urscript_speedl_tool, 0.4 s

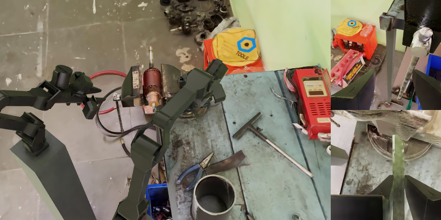R 83 1166 793, -11 93 35, 94 -2 35, 9. L -247 1260 904, 76 53 38, 44 1 -90, 39. Camera 1325, -1 83 55, 100 1 0

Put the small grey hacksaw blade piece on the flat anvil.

speedl(in_tool([0.167, 0.047, 0.010, -0.20, 0.06, 0.44]), a=5) # right
rq_move(255) # right
speedl(in_tool([-0.043, 0.023, 0.025, -0.08, 0.04, 0.06]), a=5) # left
rq_move(139) # left
